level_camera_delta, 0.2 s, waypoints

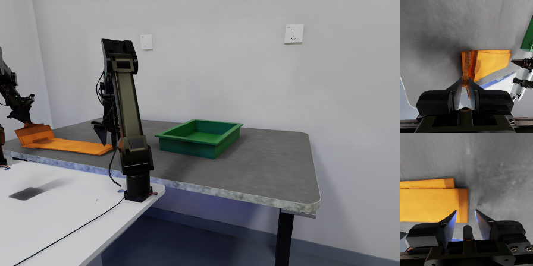R -374 300 941, -16 99 4, 93 16 -34, 44. L -812 240 1103, 51 85 -16, 81 -53 -24, 12. Camera 331, 0 26 97, 100 0 0

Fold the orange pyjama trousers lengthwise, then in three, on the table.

R498518501499501499501 L500500501500500501488
